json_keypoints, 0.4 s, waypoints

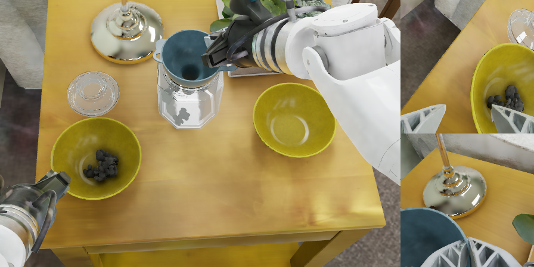R 651 98 152, 56 50 -66, 57 -81 -14, 5. L 422 362 78, 63 -6 -77, 48 -75 46, 39. Camera 144 178 835, 44 -7 -89, -4 -100 6
{"right": {"points": [583.6, 38.1, 230.6, 643.6, 108.7, 153.3, 657.8, 88.2, 149.8]}, "left": {"points": [346.3, 369.3, 170.9, 436.7, 339.6, 92.0, 408.3, 383.8, 65.0]}}

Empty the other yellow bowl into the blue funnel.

{"right": {"points": [583.9, 38.1, 230.9, 645.3, 106.6, 153.2, 656.6, 90.3, 150.4]}, "left": {"points": [373.2, 365.5, 139.3, 464.3, 335.3, 61.2, 435.4, 380.5, 33.4]}}
